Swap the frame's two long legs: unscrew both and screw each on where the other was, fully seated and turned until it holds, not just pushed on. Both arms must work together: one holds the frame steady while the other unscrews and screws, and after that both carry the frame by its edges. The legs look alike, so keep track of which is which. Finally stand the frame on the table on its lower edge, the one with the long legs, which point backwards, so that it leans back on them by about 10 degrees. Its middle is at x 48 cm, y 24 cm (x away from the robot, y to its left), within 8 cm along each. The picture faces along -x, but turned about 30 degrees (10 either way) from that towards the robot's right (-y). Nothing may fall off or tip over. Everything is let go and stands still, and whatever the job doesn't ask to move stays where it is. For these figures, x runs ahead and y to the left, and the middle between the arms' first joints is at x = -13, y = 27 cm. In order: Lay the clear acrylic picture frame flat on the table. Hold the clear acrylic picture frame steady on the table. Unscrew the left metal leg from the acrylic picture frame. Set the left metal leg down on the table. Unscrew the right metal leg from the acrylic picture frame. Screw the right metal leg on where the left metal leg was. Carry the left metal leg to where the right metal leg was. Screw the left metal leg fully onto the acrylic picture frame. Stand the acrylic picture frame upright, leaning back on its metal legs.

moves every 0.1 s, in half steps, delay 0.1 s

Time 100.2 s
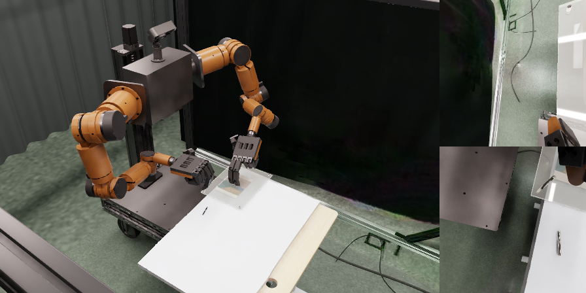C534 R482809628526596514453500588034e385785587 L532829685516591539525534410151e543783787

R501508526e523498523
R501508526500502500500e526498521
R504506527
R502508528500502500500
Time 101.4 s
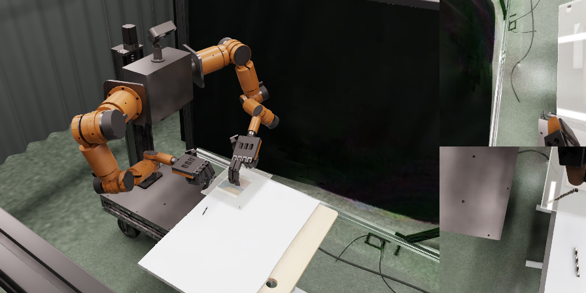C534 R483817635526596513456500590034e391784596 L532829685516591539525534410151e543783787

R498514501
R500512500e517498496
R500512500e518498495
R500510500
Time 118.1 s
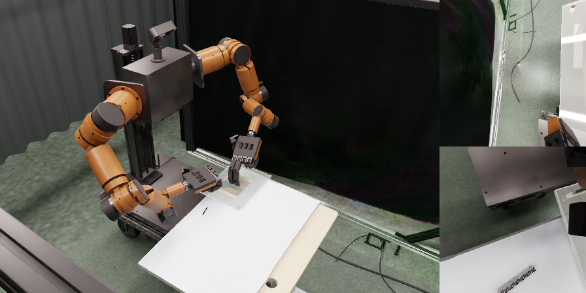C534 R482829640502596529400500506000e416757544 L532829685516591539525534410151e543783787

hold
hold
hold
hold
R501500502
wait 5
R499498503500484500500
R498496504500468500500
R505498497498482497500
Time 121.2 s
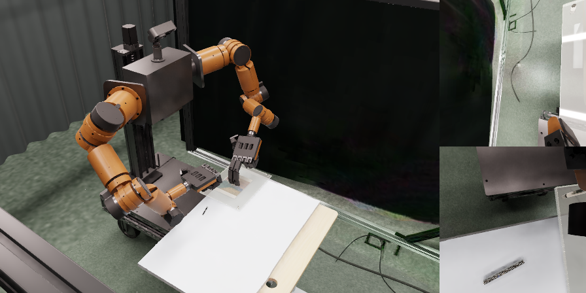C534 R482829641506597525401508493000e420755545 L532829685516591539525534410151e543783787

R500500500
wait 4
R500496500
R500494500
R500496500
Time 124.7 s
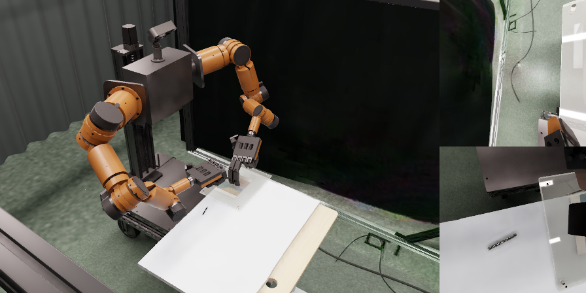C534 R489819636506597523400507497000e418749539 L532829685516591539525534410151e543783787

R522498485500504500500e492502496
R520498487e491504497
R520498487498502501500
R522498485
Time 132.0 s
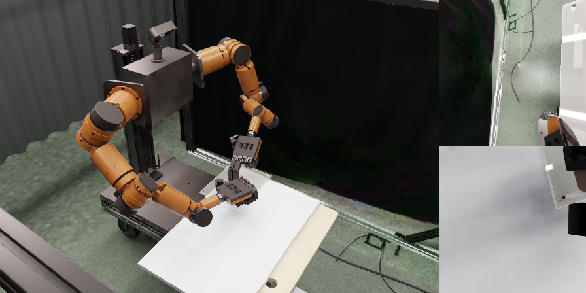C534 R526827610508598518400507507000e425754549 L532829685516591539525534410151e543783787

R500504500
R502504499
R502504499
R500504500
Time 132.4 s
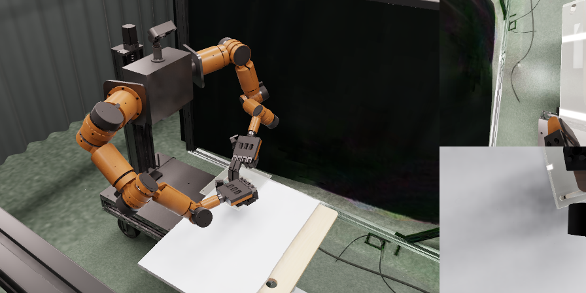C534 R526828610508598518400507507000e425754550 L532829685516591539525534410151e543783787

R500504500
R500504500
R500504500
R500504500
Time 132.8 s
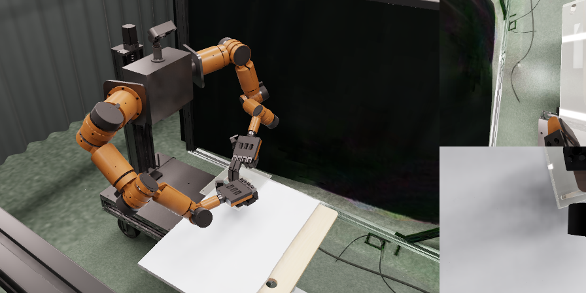C534 R526829610508598518400507507000e425755551 L532829685516591539525534410151e543783787

R500500500
hold
hold
hold
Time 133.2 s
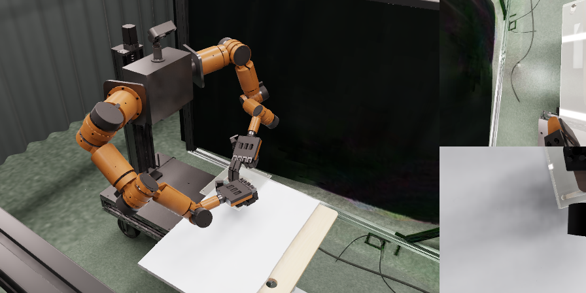C534 R526829610508598518400507507000e424756551 L532829685516591539525534410151e543783787

R501500497500516500500
R501500494500530500500
R498500497503534501500
R501500497503534501500
R500500500504534499500
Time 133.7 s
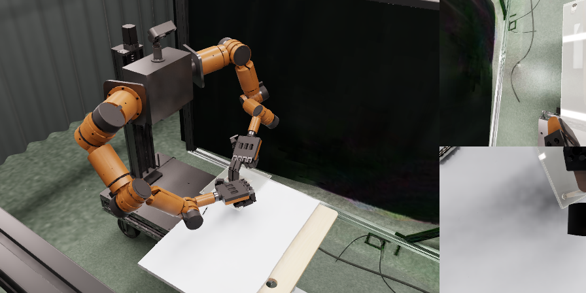C534 R526829609513598514404508528000e416762551 L532829685516591539525534410151e543783787

R499500498504534499500
R498502501504534502500
R499502503503534501500
R498502501504534499500
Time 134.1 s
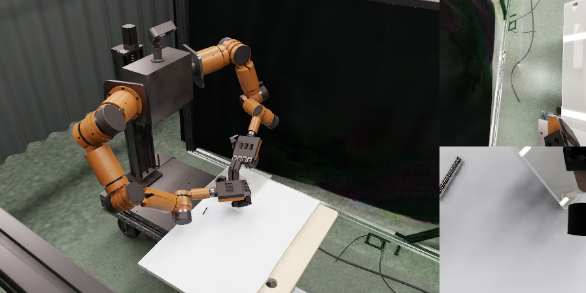C534 R527829608516598510415509552000e408772559 L532829685516591539525534410151e543783787

R498502501503534501500
R497502502503534501500e500522565
R499502503504532499500e509514567
R499502503502532499500
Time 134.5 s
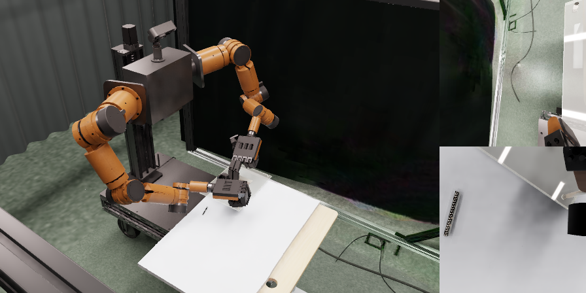C534 R527829606519598507432508573000e406778574 L532829685516591539525534410151e543783787

R498502501500534500500
R499502503502534499500
R499500503502534499500
R498500501500532500500e538478581
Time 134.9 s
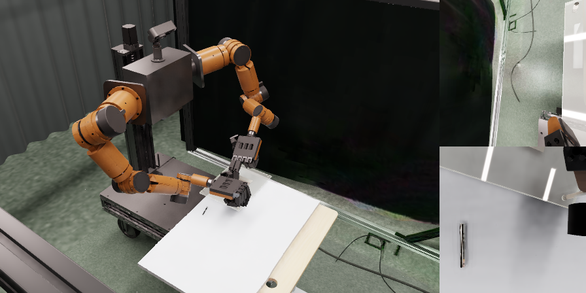C534 R526829606521598502454508588000e409779591 L532829685516591539525534410151e543783787

R498500501500532500500e554462570
R502496503500518500500
R506490506
hold
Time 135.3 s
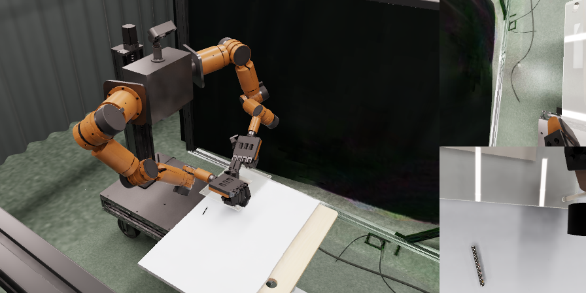C534 R526829606521598498470508595000e417774603 L532829685516591539525534410151e543783787

hold
hold
R499498498500500500533
R500498500500500500533
R501498502502484499513
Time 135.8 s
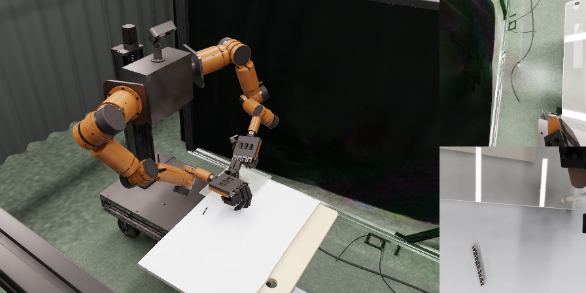C534 R526829606521598498470508595028e416774600 L532829685516591539525534410151e543783787

R499498503503466498500
R497498492503464498500
R498496494503466498500e494492388
R498496494503466498500e500480396
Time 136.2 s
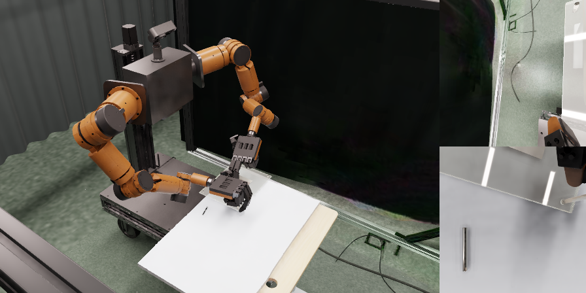C534 R526828607522597508446505584034e413775580 L532829685516591539525534410151e543783787

R499496496502464499500
R498494494503464501500
R498494494502464499500
R498494494502466499500
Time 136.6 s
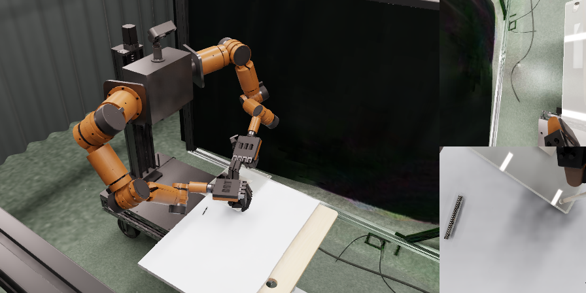C534 R526828608519597516427503568034e413770562 L532829685516591539525534410151e543783787

R498494494503466501500
R498494494503464501500
R499494491500464500500
R500494493502464499500
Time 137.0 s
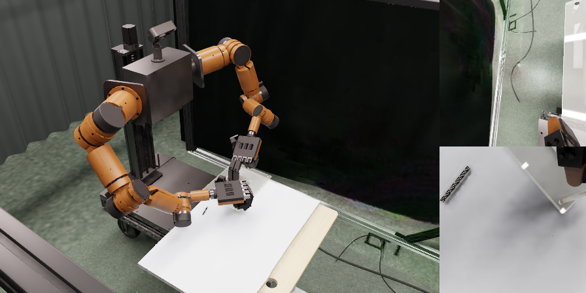C534 R525827608513596525411500545034e416761550 L532829685516591539525534410151e543783787

R500494493502464499500
R500496493497482499500
R503498493
hold
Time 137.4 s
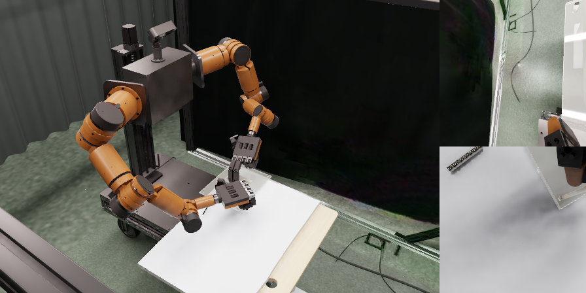C534 R525826607508596528404500527034e422754546 L532829685516591539525534410151e543783787

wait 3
R501498502
R501498502500500500485
R500498500500500500485
hold
hold
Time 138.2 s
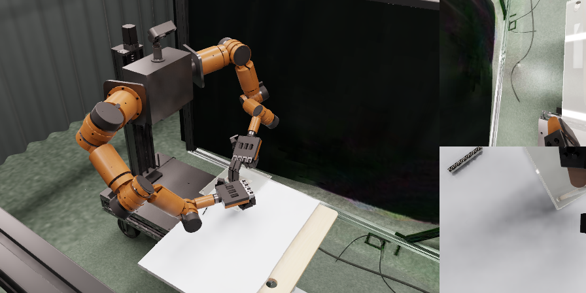C534 R525826607508596528404500527019e422754546 L532829685516591539525534410151e543783787

hold
R500502500500500500493
R500504500500500500493
R500506500
R500504500
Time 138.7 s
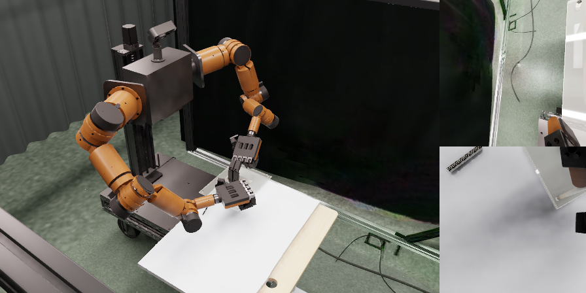C534 R526826607508596528404500527011e422754546 L532829685516591539525534410151e543783787

R500504500
R500506500
R500506500
R500504500
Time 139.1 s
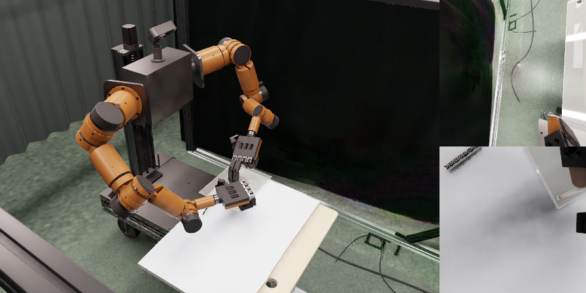C534 R526827607508596528404500527012e422754547 L532829685516591539525534410151e543783787

R498504501500500500490
R498506501500500500490
R500504500
R502504499
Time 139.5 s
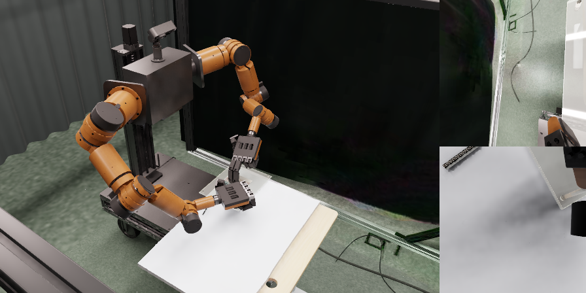C534 R525828607508596528404500527000e422755547 L532829685516591539525534410151e543783787

hold
hold
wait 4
R501500497500514500500
R499500496500528500500
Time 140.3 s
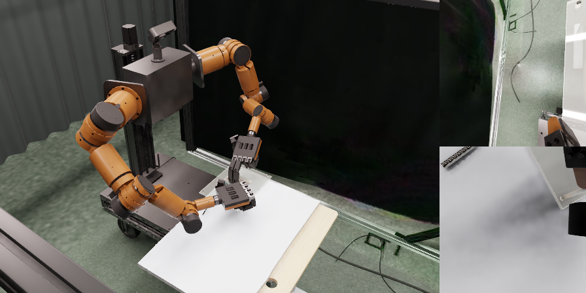C534 R526828607509596527404501530000e421756548 L532829685516591539525534410151e543783787

R496500498503532501500
R497500499503534501500
R498502501503532501500
R498502501504532499500
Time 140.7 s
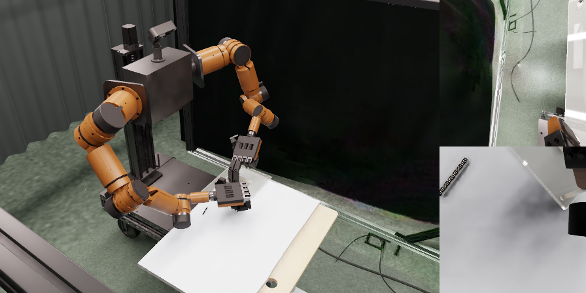C534 R526828605516596523415501552000e415764552 L532829685516591539525534410151e543783787

R498502501503534501500
R497502502503532501500
R497502502502532499500
R497502499502532499500
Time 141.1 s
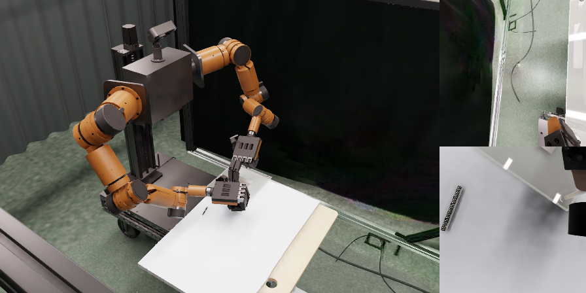C534 R526828604522596519431501572000e412772563 L532829685516591539525534410151e543783787

R497502502503532501500
R497502502500532500500
R498500501502532499500
R498500501502532499500
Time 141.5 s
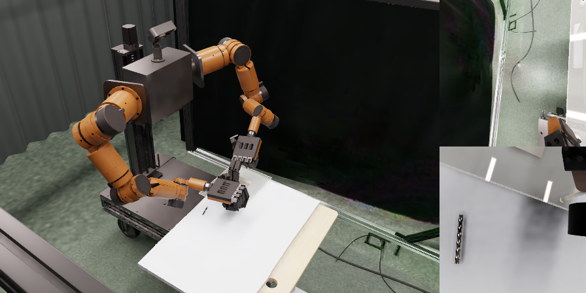C534 R525828603526596513452501587000e412776578 L532829685516591539525534410151e543783787

R498500504500518500500
R499500506e512494507
Re508494494
hold
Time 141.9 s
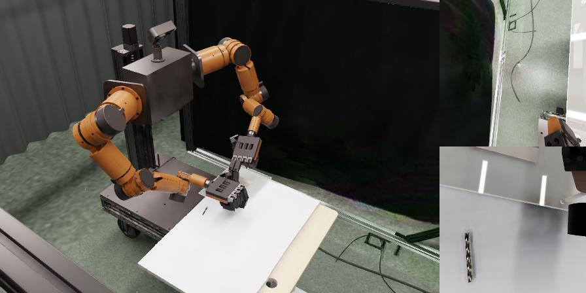C534 R525829603528596510462501592000e414776587 L532829685516591539525534410151e543783787

hold
hold
R501498502500500500533
R501496502500500500533
R500484500500500500513
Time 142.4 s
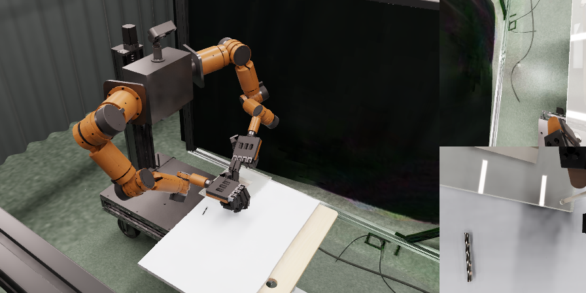C534 R525828604528596510462501592027e415776586 L532829685516591539525534410151e543783787

R499474498
R500454500
R502436499
R493444497498490501500e507486439
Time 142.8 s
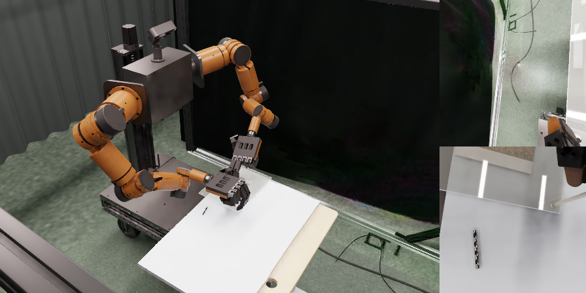C534 R525820604527596510462501592034e415775582 L532829685516591539525534410151e543783787

R481456496496480505500e497484420
R478474493494478506500
R476488492496478505500
R477492494493480504500
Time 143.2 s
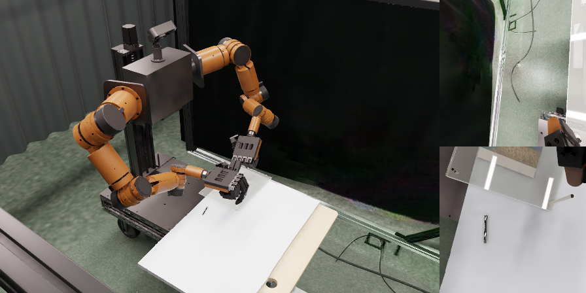C534 R520812603522597511446502584034e413772566 L532829685516591539525534410151e543783787

R477496494493482504500
R474500494496482505500
R474502494496482505500
R478500496495486503500
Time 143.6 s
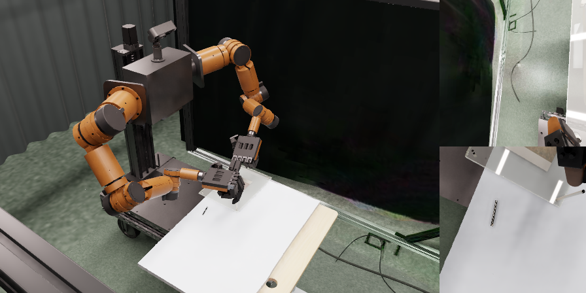C534 R515811603517598510436503577034e409770556 L532829685516591539525534410151e543783787

R478502496495488503491
R476506497496486505491
R473506496496484505500
R473504496495484503500
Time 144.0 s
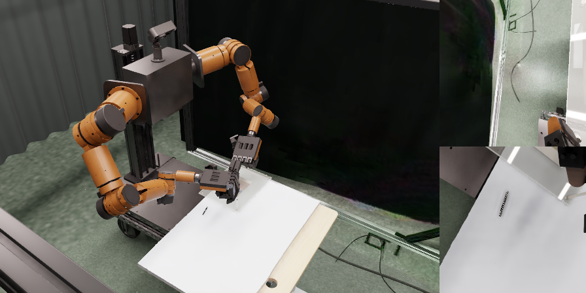C534 R510812602513599509428503569024e405767548 L532829685516591539525534410151e543783787

R482504495497490502500
R483506497498492504500
R477508498496488505500
R474510498495486503500
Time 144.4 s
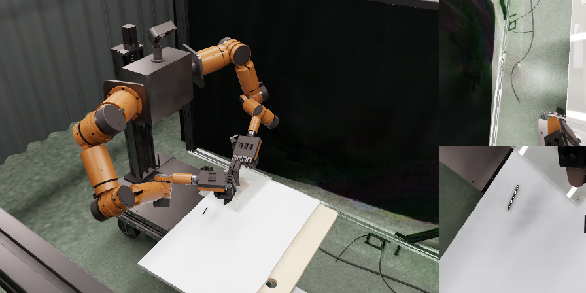C534 R505813602509599508421503562025e402763542 L532829685516591539525534410151e543783787

R474510498495486503500
R479508497495488503500
R479510497497488502500
R477514498498486504500
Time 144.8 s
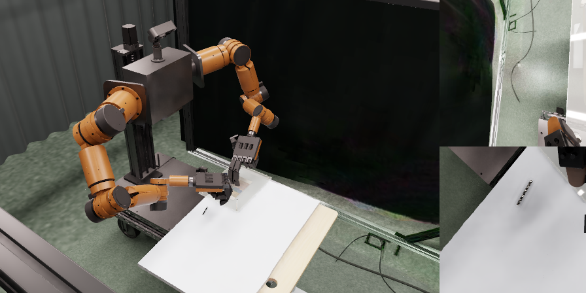C534 R500815602506600505415502553025e399759537 L532829685516591539525534410151e543783787

R477514498495488503500
R477512498495488503500
R480512499496488505500e498478482
R481514496497490502500
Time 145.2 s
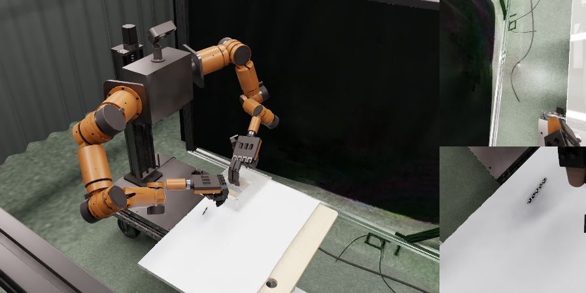C534 R495818603503600503410501544025e397756533 L532829685516591539525534410151e543783787

R480516499497490502500
R483518500497492502500
R486516500498494501500
R484516498497494502500
